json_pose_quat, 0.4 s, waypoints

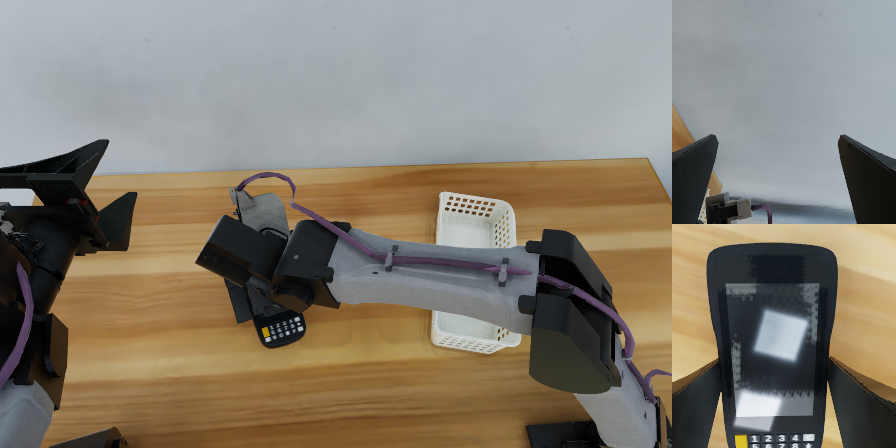R 238 132 65, 50 21 -84, 29 -95 -6, 73. L 320 311 258, 99 -11 -10, 10 6 99, 87. Camera -52 85 725, 52 -8 -85, -8 -100 4
{"right": {"position": [0.238, 0.132, 0.065], "rotation": [0.071, -0.950, -0.135, -0.273], "gripper": 0.073}, "left": {"position": [0.320, 0.311, 0.258], "rotation": [0.517, 0.533, 0.514, 0.429], "gripper": 0.087}}

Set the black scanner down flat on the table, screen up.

{"right": {"position": [0.238, 0.126, 0.044], "rotation": [0.041, -0.949, -0.144, -0.278], "gripper": 0.032}, "left": {"position": [0.325, 0.322, 0.251], "rotation": [0.503, 0.530, 0.524, 0.437]}}
